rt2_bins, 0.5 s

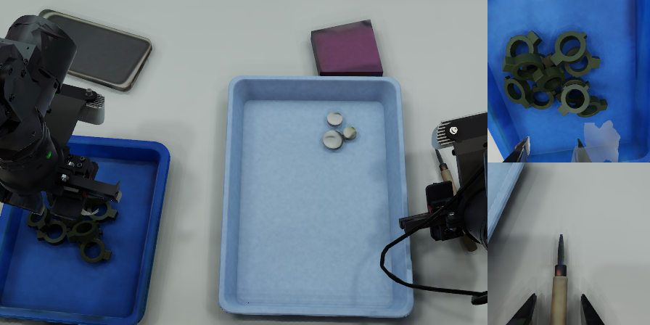R 416 -224 11, 68 15 -72, 21 -98 -1, 31. L 365 198 85, -2 0 -100, -28 -96 0, 37. Camera 12 -18 860, 46 3 -89, 0 -100 -3

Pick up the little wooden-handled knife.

0 128 128 126 127 126 130 173 128 128 128 128 128 128 156
